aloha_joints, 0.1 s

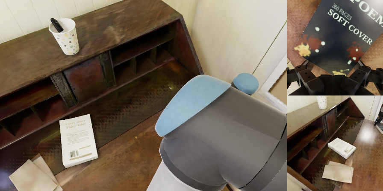R joints -251 -59 107 -140 -83 132, 349 -503 -9, 13 1 -99, 38 92 6, 84. Camera 144 0 782, 49 -32 -81, -54 -84 0
[-4.379, -1.035, 1.868, -2.437, -1.441, 2.302, 0.99]

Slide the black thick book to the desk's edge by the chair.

[-4.422, -1.058, 1.909, -2.452, -1.438, 2.356, 0.99]
